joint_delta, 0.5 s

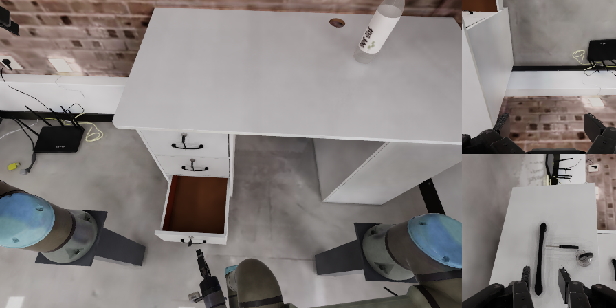R joints 191 18 64 -217 -159 135, 5 125 -547, 87 42 -25, 23 11 97, 36. L joints 72 -127 111 -103 -81 -16, 373 540 228, 48 1 -87, -2 100 1, 88. Camera -112 -15 560, 49 2 -87, 5 -100 0

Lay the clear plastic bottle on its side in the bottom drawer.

R524250836588513608505
